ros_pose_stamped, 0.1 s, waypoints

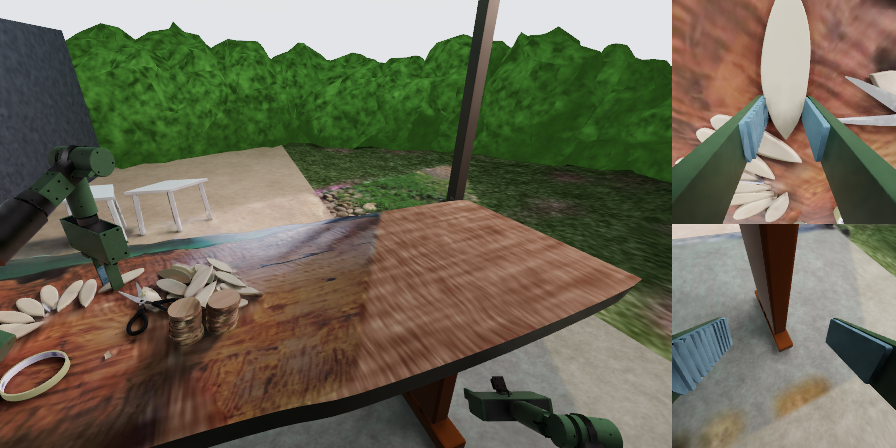R 684 -388 -306, 74 2 -67, 2 -100 -1, 86. L 737 513 14, 0 0 -100, -48 -88 0, 33. Base. Camera 132 -1 456, 90 0 -44, 0 -100 0
right_pose: {position: {x: 0.6841, y: -0.3884, z: -0.3056}, orientation: {x: -0.914, y: -0.006, z: -0.405, w: 0.010}}
right_gripper: {position: 0.0859}
left_pose: {position: {x: 0.7374, y: 0.5130, z: 0.0142}, orientation: {x: 0.968, y: -0.250, z: 0.002, w: 0.001}}
left_gripper: {position: 0.0326}
base: {forward: 0.0000, left: 0.0000, turn_left: 0.000}

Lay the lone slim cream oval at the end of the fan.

right_pose: {position: {x: 0.6840, y: -0.3887, z: -0.3058}, orientation: {x: -0.914, y: -0.005, z: -0.405, w: 0.010}}
left_pose: {position: {x: 0.7374, y: 0.5131, z: 0.0147}, orientation: {x: 0.969, y: -0.247, z: 0.003, w: -0.001}}
left_gripper: {position: 0.0461}
base: {forward: -0.0004, left: -0.0001, turn_left: 0.001}
